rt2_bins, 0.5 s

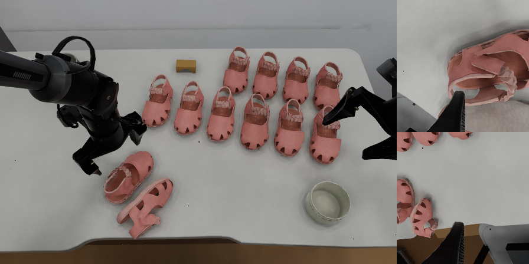R 270 -256 226, 10 47 -88, -45 -76 -46, 96. L 297 190 125, 3 4 -100, 69 -72 -1, 94. Camera -8 24 712, 52 -1 -86, -3 -100 0

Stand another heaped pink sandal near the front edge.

0 128 128 128 128 128 128 6 116 131 130 128 130 143 14
